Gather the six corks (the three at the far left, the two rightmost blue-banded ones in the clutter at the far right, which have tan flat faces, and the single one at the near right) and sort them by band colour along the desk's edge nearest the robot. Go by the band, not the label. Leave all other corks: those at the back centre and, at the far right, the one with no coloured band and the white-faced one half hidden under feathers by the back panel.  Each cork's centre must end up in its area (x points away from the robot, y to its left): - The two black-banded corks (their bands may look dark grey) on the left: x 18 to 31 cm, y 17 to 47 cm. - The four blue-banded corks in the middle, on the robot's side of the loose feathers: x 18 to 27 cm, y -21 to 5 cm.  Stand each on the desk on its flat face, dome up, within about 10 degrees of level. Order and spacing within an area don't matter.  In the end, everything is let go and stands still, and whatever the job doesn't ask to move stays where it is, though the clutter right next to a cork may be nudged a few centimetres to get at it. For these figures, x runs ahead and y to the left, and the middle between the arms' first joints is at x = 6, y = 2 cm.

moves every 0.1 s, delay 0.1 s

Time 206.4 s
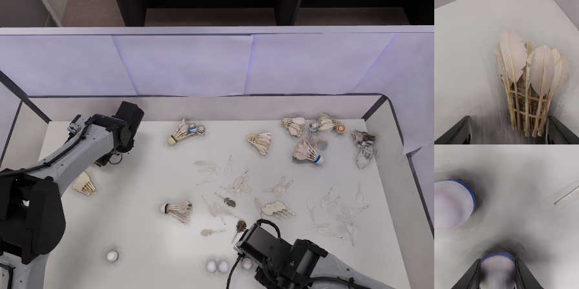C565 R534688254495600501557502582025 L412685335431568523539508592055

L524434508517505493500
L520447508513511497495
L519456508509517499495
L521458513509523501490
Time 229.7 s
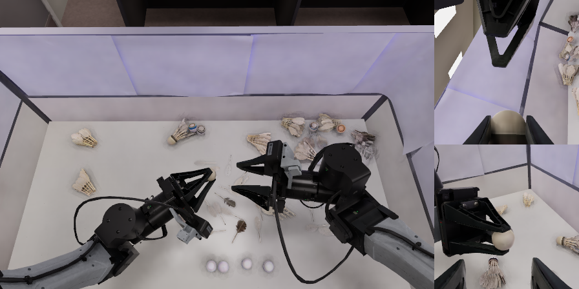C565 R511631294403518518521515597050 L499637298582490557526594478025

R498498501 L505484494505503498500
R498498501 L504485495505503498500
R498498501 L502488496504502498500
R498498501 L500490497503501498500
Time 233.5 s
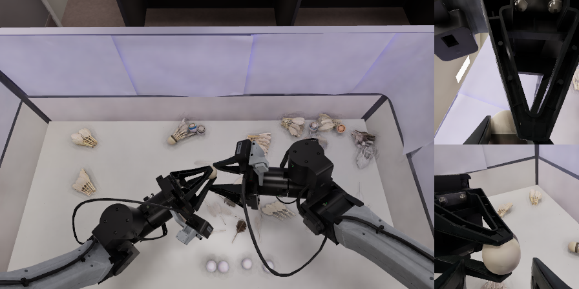C565 R499636296403521514518516597050 L499633297582486555528594483025

R497497502 L503502497
R497497502 L503502497
R497496502 L503502497
R497497502 L503502497
R497497502 L503502497
R497497502 L503502497
R497497502 L502502497
R497497502 L502501497
R497497502 L502501497
R497497502 L503501497
R498497501 L503502496
R498498501 L504502495
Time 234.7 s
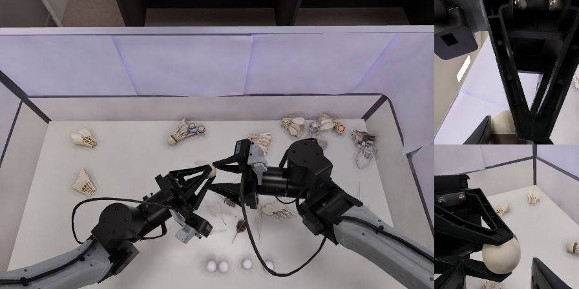C565 R498636296404522516519515597050 L499632298582485556529594483025

R499498500 L504502495
R499498500 L504502495
R499498500 L504502495
R499498500 L504502495
R499498500 L504502495
R499498500 L504502495
R499498500 L504502495
R499498500 L504502495
R499498500 L504502495
R499498500 L504502495
R499498500 L504502495
R499498500 L504502495
R499498500 L504502495
R499498500 L504502495
R499498500 L504502495
R499498500 L504502495
R499498500 L504502495
R499498500 L505502495
R499498500 L504502495
R499498500 L504502495
R499498500 L504503495
R499498500 L504502495
R499498500 L504502495
R499498500 L504503495
R499498500 L504502495
R499498500 L504502495
R499498500 L504502495
R499498500 L504503495
R499498500 L504502495
R499498500 L505502495
R499498500 L504502495
R499498500 L504502495
R499498500 L504502495
R499498500 L505502495
R499498500 L504502495
R499498500 L504502495
R499498500 L505503494499503501500
R499498500 L506505493499503502500
R499498500 L507506492498504503500
R499498500 L508508491498504503500
R499498500 L509509490497505504500
R499498500 L509510489497505504500
R499498500 L509510489497505504500
R499497500 L509509489497505504500
R499497500 L509509489497505504500
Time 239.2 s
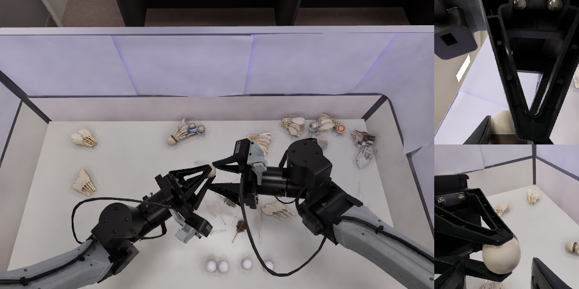C565 R498636296404522516519516597050 L499633298582486556528594482025

R499497500 L509509489497505504500
R498497500 L509508489497505504500
R499497500 L509508489498505504500
R499496500 L509508490498505503500
R499496500 L509507490498505503500
R499496500 L509507490498505502500
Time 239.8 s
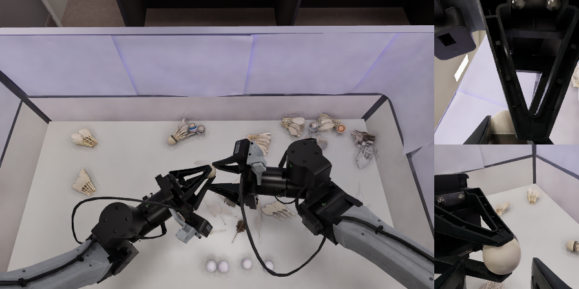C565 R498636296404522516519516597050 L499633298582487556528594482025

R499496500 L509507490498505503500
R499496500 L509507490498505502500
R499496500 L509507490498505502500
R499496500 L509507490498505502500
R499496500 L509507490498505502500
R499496500 L509507490498505502500
R499496500 L509507490498505502500
R499496500 L509507490498505502500
R499496500 L509507490498505502500
R499496500 L509507490498505503500
R499496500 L509507490498505502500
R499496500 L509507490498505502500
R499496500 L509507490498505502500
R499496500 L509507490498505502500
R499496500 L509507490498505502500
R499496500 L509507490498505502500
R499496500 L509507490498505502500
R499496500 L509507490498505502500
R499496500 L509507490498505502500
R499496500 L509507490498505502500
R499496500 L509507490498505502500
R499496500 L509507490498505502500
R499496500 L509507490498505502500
R499496500 L509507490498505502500
R499496500 L509507490498505502500
R499496500 L509507490498505502500
R500496500 L509507490498505502500
R501495499501499502500 L509507490498505502500
R504494498499499503500 L509507490498505502500
R506494496497499504500 L509507490498505503500
R507494496497499504500 L509507490498505502500
R509494495497499505500 L509507490498505502500
R511493494496499505500 L508507491498504502500
R512493494497499505500 L507507491498504502500
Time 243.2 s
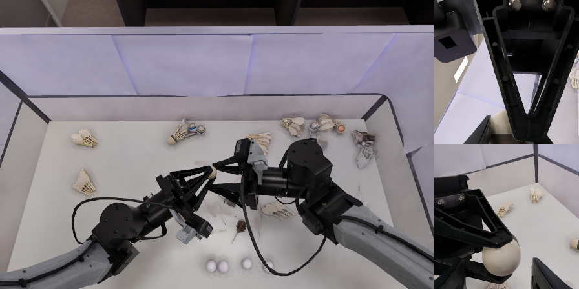C565 R499636295403521514518521596050 L499633297582487555527594481025

R512492495498499505500 L506506493498504502500
R512491495498499504500 L505506494498503502500
R511491496499500504500 L505506495499503502500
R511491497500500503500 L504506496498503502500
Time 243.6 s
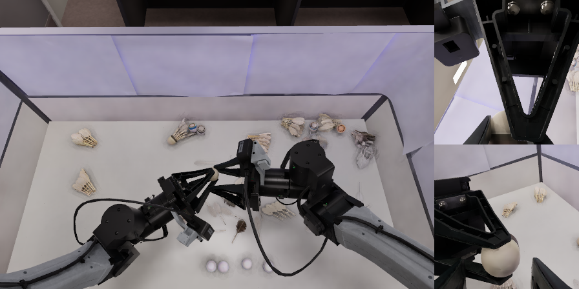C565 R499636295403520512517525595050 L500633296583487554527594481025

R511492498 L503506496498502502500
R511495497 L497504504
R511496497 L495504508499497501500
R511496497 L495504508499497501500
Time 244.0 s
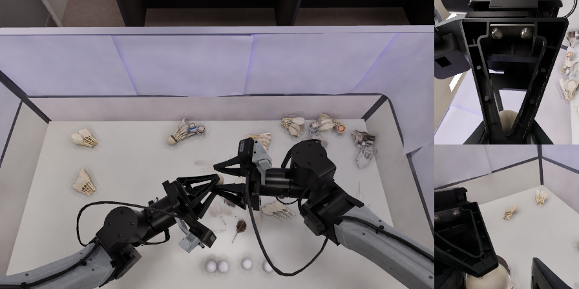C565 R499635295402518512516524596050 L503634293586488550525595480025

R511496497 L495504508499497501500
R511496497 L495504508499497501500
R511496497 L495504508499497501500
R509496497 L495504508499496501500
R507497499 L494504509499496501500
R505499500 L494504509498496501500
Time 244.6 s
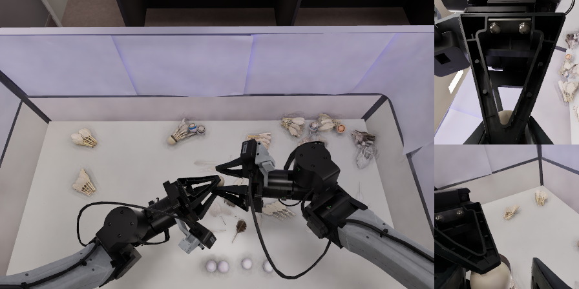C565 R501634294402518513517524596050 L503634293587488549525595479025

R502500500 L494504509498496501500
L495504508498496501500
L495504508498496501500
L495504509498496501500
L494504509498496501500
L494504509498496501500
L495504508499496501500
L495504508499496501500
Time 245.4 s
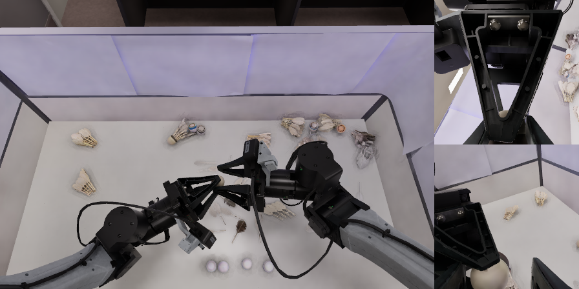C565 R501634294402517512516524596050 L503634292587488549525595479025

L495504508499496501500
L494504509499496501500
L494504509499496501500
L495504507499496501500
L496504507499496501500
L496504507499496501500
L496504507499496501500
L496504507499496501500
L496504507499497501500
L496504507499497501500
L496504507499497501500
L496504507499496501500
L496504507499496501500
L496504506499497501500
L496504506499497501500
L496504506499497501500
L496504506499497501500
L496504506499497501500
L496504506499497501500
L497503505499497501500
L497502504
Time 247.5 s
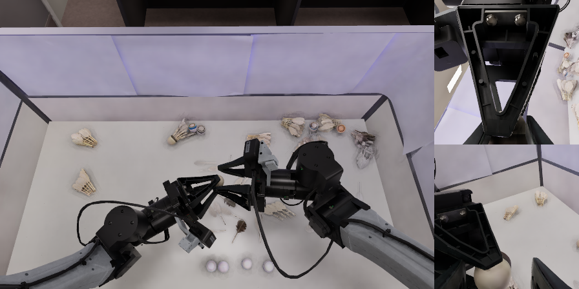C565 R501634294402517512516524596050 L503635293586490550524595478025

L498499503
L498498502
L498497501
L498497501
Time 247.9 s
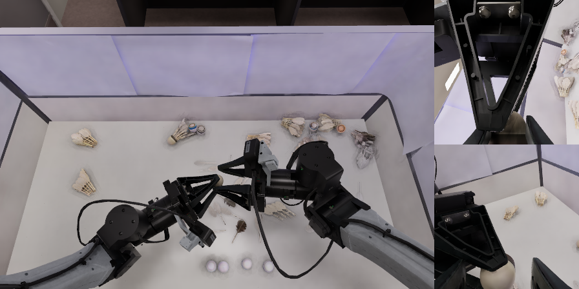C565 R501634294402517512516524596050 L502636294586491550523595478025

L498497501
L499496501
L499497501
L499496501
L499496501
L499496501
L499496501
L499496501
L499496501
L499496500
L499496500
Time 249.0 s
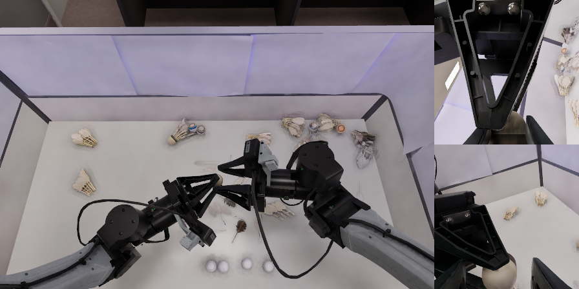C565 R501634294402517512516524596050 L502636294586491551523595478025

L499496500
L499497499
L499496499
L499496500
L499496500
L499496499
L500496499
L500496499
L499496499
L499497499
L500497499
L500496499
L500497499
L500496499
L500496499
L500496499
L500497499
L500496499
L500497499
L500497499
L500497499
L500497499
L500497499
L500497499
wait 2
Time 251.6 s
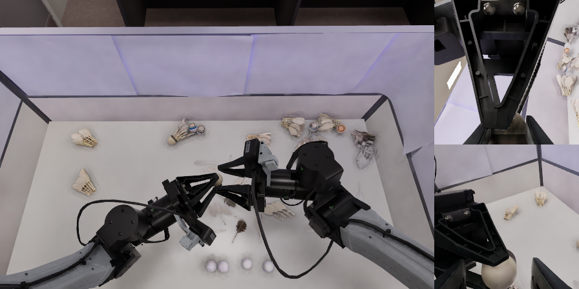C565 R502634294402517512516524596050 L502635294585490551524595479025

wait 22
R500501500500500500495
R498502499500500500495
R497503499
R496505499
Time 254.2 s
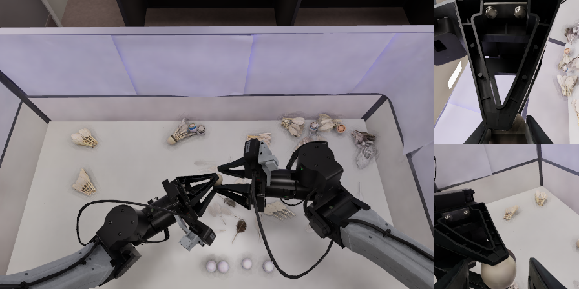C565 R502634294402517512516524596046 L502635294585490551524595479025

R496505500
R496506500
R496506501
R497506502
R497506502
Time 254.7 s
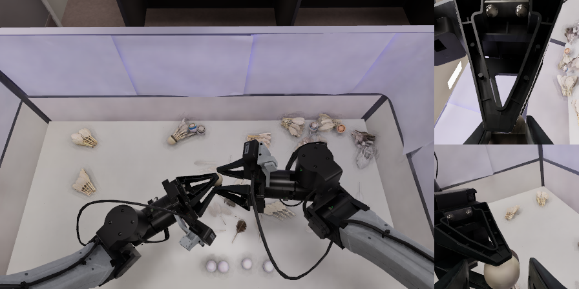C565 R501634293402517512516524596046 L502635294585490551524595479025

R497506502
R497506502
R497506502
R497506501
R497506501
R498506501
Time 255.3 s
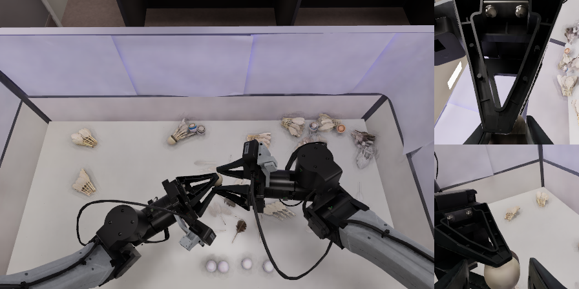C565 R501634293402517512516524596046 L502635294585490551524595479025

R499506502
R499506502
R499505502
R499503501
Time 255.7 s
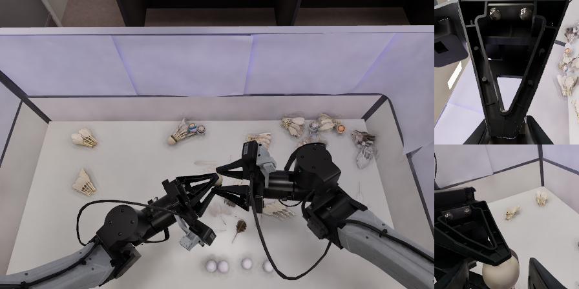C565 R501636294402517512516524596046 L502635294585490551524595479025

hold
hold
hold
R499499500500500500495
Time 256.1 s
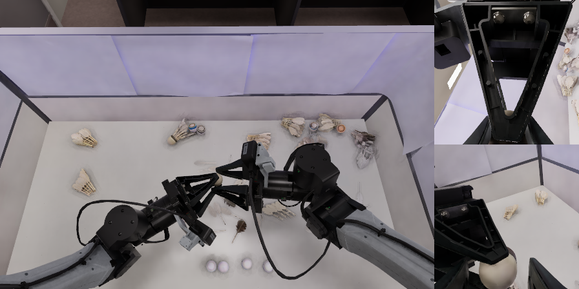C565 R501636294402517512516524596046 L502635294585490551524595479025

R500500500500500500495
R500500500500500500490
R500500500500500500490
R500500500500500500490
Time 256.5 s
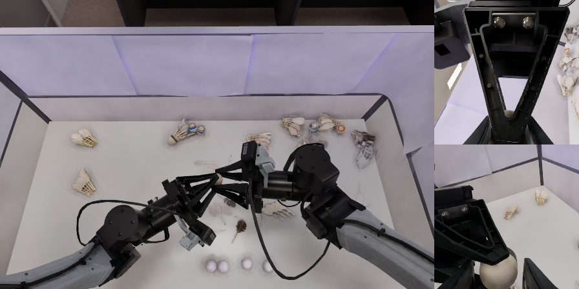C565 R500636294402517512516524596033 L502635294585490551524595479025

R500500500500500500490
R500500500500500500490
R500500500500500500490
R500500500500500500495
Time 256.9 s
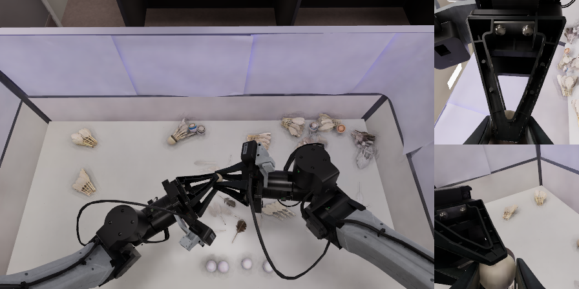C565 R500636294402517513517524596026 L502635294585490551524595479025

R500500500500500500495
R500500500500500500495
R500500500500500500505
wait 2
L500500500500500500520
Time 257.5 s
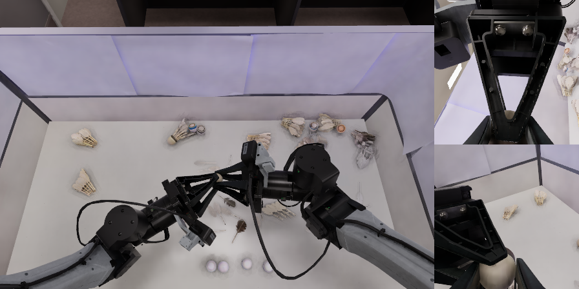C565 R500636294402517513517524596026 L502635294585490551524595479025

L500500500500500500520
L500500500500500500512
hold
hold
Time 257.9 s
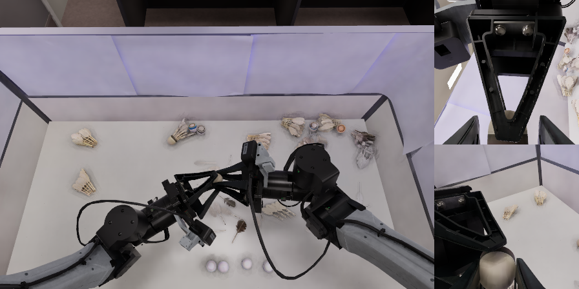C565 R500636294402517513517524596026 L502635294585490551524595479044

hold
L495501498
L491501496
L482498489
L474492486
L469484486500499497500
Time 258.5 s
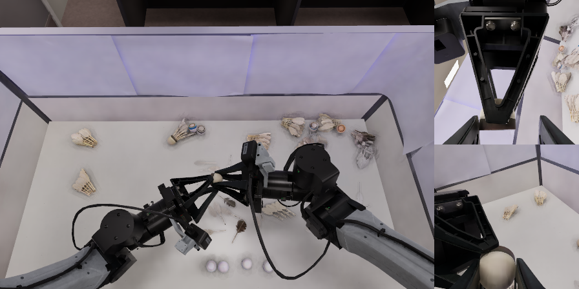C565 R500636294402517513517524596026 L496636291585492553523595478044

L468480488499499497500
L469486498494496495512
L470498507488494495512
R502499499 L471512518481491494507
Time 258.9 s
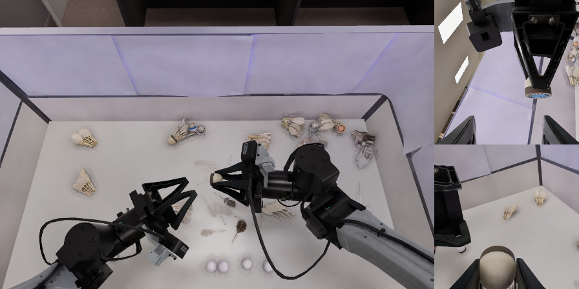C565 R500636294402517513517524596026 L486628289582486556530593481056

R505498499 L470521525476489493500
R508501498500500497500 L469521528475486491500
R510503497500499493500 L468519528475485490500
R506511494500499486500 L468517527476484489500
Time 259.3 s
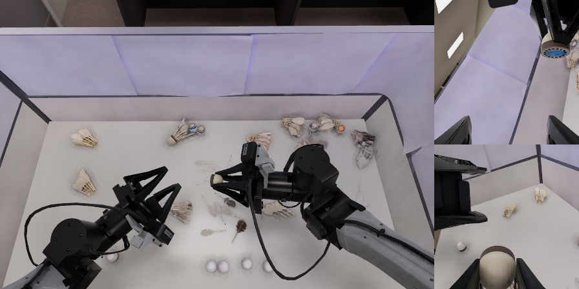C565 R501638293403520512517525595026 L477633296573492568540586468056

R503515492500498481500 L468517527476483488500
R496515490502498478500 L468519527476482488500
R491518487502498476500 L468520526476481488500
R486524480501498473500 L468519526477480488500
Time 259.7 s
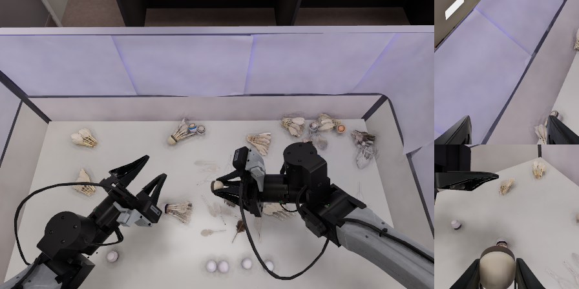C565 R500645291408538511520522595026 L467636303560499580555574460056

R485529479500499471500 L468517525478480487500
R483532478499499472500 L471513525481480487500
R483535479498500472500 L473510524483481487500
R489529484499501477500 L479506520487484489500
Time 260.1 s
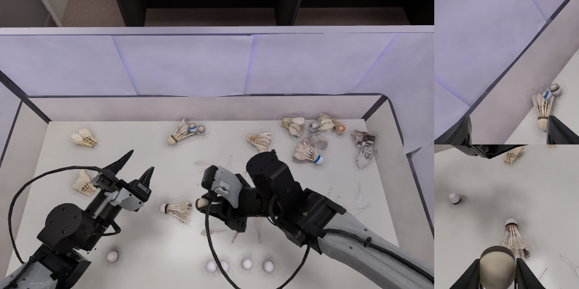C565 R490655281422562507521516596026 L458641309543509590571558460056

R488524484500502479500 L480506518487485490500
R486519482500502480500 L481508517487485491500
R482516481500501481500 L481507517488485491500
R479517479499501482500 L481508517488485491500
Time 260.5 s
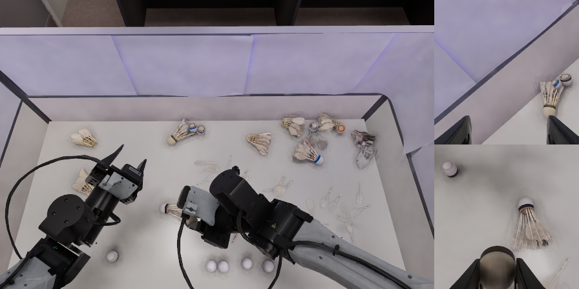C565 R484661274433574506522512597026 L453643312533515593579549465056

R481518479499502481500 L481509517488484491500
R480518478499503481500 L481510517488484491500
R479517476499503482500 L482512516488484491500
R480516475498503482500 L481515516488483492500
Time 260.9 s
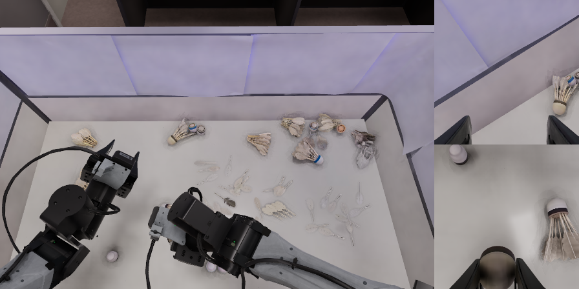C565 R475667266446584506522508597026 L448643316521520596588539473056

R481516476498503482500 L482517515487483492500
R491511485498503486500 L486514512490487495500
R492511484499503486500 L485513512490487494500
R490512482499503486500 L484514512490486494500
